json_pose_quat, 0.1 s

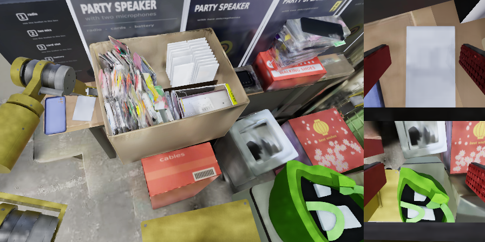R 411 -428 248, 1 -1 -100, 3 -100 1, 83. L 712 385 30, 42 -8 -90, -19 -98 0, 76. Camera 223 185 749, 40 -18 -90, -20 -97 11
{"right": {"position": [0.411, -0.428, 0.248], "rotation": [0.003, 1.000, 0.017, 0.004], "gripper": 0.083}, "left": {"position": [0.712, 0.385, 0.030], "rotation": [0.021, 0.971, -0.096, 0.218], "gripper": 0.076}}

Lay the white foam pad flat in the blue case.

{"left": {"position": [0.712, 0.383, 0.027], "rotation": [0.021, 0.971, -0.094, 0.218], "gripper": 0.078}}
